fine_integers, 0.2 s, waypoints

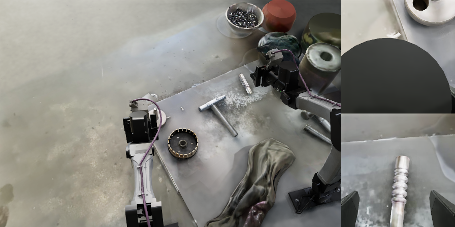R 525 -261 167, 94 14 -32, 15 -99 -1, 59. L 376 284 157, 78 -9 -62, -11 -99 0, 68. Camera -193 311 1219, 50 -13 -86, -24 -97 0
52549,-26077,16654,-24728,-1797,-17745,5949,37560,28405,15674,27766,-1539,13446,6844

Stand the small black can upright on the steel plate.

52575,-25980,14615,-25110,-1820,-17183,6060,36517,24394,15903,27277,-2627,13246,2747
